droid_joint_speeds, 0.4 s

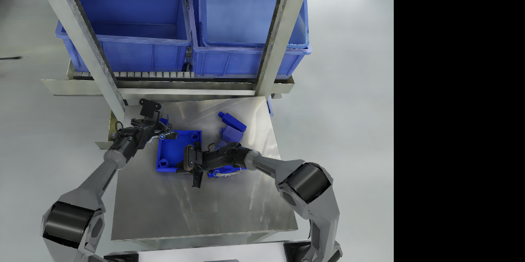R joints 36 117 -66 -92 -39 58, 306 87 30, 6 81 -58, -100 8 1, 6. L joints -17 100 -69 -12 22 17, 444 139 108, 62 -28 -74, 41 91 0, 31. Camera -7 32 849, 49 -1 -87, -6 -100 -2

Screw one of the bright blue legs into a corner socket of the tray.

[-0.01, 0.00, -0.01, -0.02, -0.02, 0.01, 1.00, 0.26, 0.13, -0.20, -0.78, 0.51, 1.37, 1.00]
